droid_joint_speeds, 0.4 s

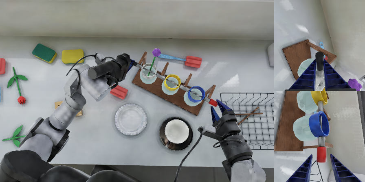R joints -11 -44 9 -98 96 -32 -28, 500 -206 159, 69 60 -40, 50 0 87, 45. L joints -22 22 -4 -112 19 75 -16, 514 187 157, 71 -12 -70, 70 -1 71, 18. Camera 196 3 1002, 24 12 -96, 45 -89 0

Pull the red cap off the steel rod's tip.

[0.00, 0.00, 0.00, 0.00, 0.01, 0.02, 0.01, 1.00, 0.00, 0.00, 0.00, 0.00, 0.00, 0.00, 0.00, 1.00]
